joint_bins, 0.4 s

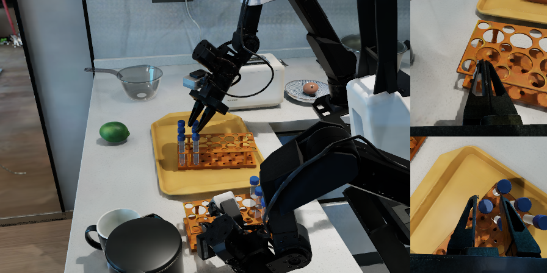R joints 15 111 -50 -27 12 -20, 426 -180 139, 53 40 -75, 61 -79 1, 25. L joints -9 140 -52 -69 -52 34, 430 120 67, 38 -88 -30, -92 -39 -4, 0. Camera 491 745 658, -8 -85 -51, -100 10 0

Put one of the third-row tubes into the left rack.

127 135 129 123 129 128 62 128 127 128 130 129 130 0
